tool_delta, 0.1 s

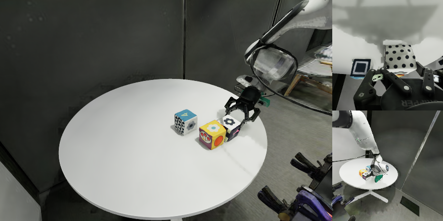R 272 491 611, -58 70 -43, 59 -1 -81, 77. Camera 549, -3 56 83, 100 5 0

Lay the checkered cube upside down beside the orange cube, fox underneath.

R496501499501502500511
